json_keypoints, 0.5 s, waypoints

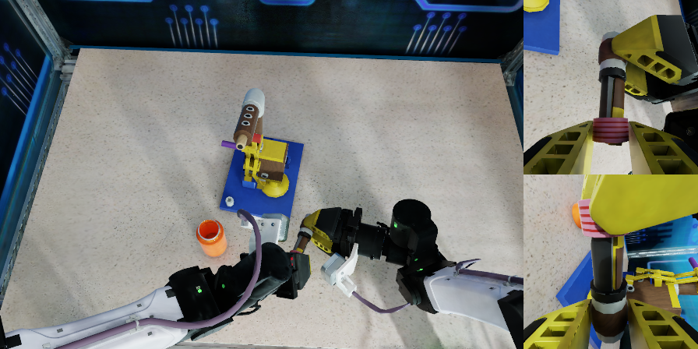R 270 -54 102, 28 93 -25, 24 18 95, 28. L 203 -22 113, 46 -58 -67, -18 -80 57, 26. Camera 34 34 826, 43 1 -90, 4 -100 1
{"right": {"points": [236.3, -164.9, 132.0, 264.7, -58.2, 79.3, 276.1, -49.4, 124.7]}, "left": {"points": [147.9, 47.1, 193.4, 198.8, -40.9, 125.6, 207.3, -3.8, 99.5]}}

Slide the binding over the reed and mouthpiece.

{"right": {"points": [236.4, -164.9, 132.1, 268.1, -55.7, 92.5, 272.9, -52.0, 111.6]}, "left": {"points": [149.7, 45.9, 192.1, 200.9, -32.7, 116.6, 205.2, -16.6, 105.4]}}
